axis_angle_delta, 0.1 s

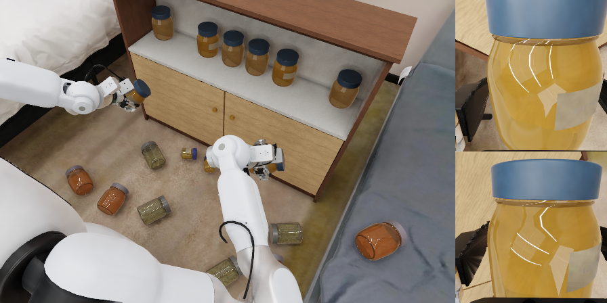R 609 -254 329, 64 -18 -75, -70 -52 -48, 87. L 612 353 326, 75 14 -64, -29 -81 -52, 87. Camera 6 -415 1171, 53 29 -80, 51 -86 3

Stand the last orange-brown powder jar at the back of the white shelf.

right position: 0.7 -0.3 3.0; rotation: -0.47 -0.61 0.63 9.6; gripper: 6.6
left position: 1.0 -1.7 3.7; rotation: -0.60 -0.77 0.23 8.4; gripper: 6.5
